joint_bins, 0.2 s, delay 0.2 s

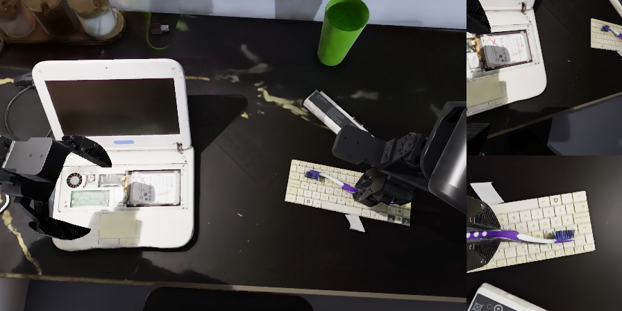R joints -74 -64 96 -120 -44 62 25, 358 -256 29, 4 13 -99, 95 -31 -1, 12. L joints -8 84 -26 -128 22 18 -59, 296 220 134, -9 -53 -84, -99 16 1, 105. Camera 153 -10 814, 32 2 -95, 5 -100 0

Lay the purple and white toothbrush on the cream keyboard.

128 128 128 128 128 128 128 0 128 128 128 128 128 128 128 254
